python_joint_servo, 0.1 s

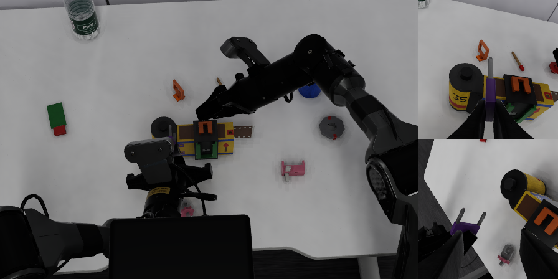R joints 20 111 -82 55 64 -34, 343 -12 179, -4 79 -62, 44 -54 -72, 47. L joints -67 96 -40 -88 -49 32, 286 57 139, 86 -9 -49, 1 -98 20, 6. Camera -193 17 1144, 45 -2 -89, -5 -100 0
right.servo_j([0.355, 1.937, -1.437, 0.957, 1.119, -0.587])
right.gripper.move(0.047)
left.servo_j([-1.173, 1.669, -0.701, -1.537, -0.859, 0.566])
left.gripper.move(0.006)

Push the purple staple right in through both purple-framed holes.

right.servo_j([0.348, 1.958, -1.453, 0.920, 1.122, -0.719])
left.servo_j([-1.210, 1.845, -0.730, -1.514, -0.919, 0.501])
left.gripper.move(0.000)
